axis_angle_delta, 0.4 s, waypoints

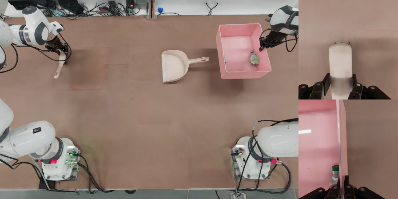R 542 -629 186, 0 7 -100, -1 -100 -7, 4. L 612 600 62, 0 1 -100, 2 -100 -1, 39. Camera -94 21 1044, 36 1 -93, 0 -100 -1

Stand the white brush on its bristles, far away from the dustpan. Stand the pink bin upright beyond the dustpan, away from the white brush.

right position: 2.9 -2.4 -7.6; rotation: 0.88 0.08 0.46 1.9; gripper: 0.0
left position: 1.0 -0.2 -1.6; rotation: -0.26 0.15 -0.95 1.8; gripper: 0.0
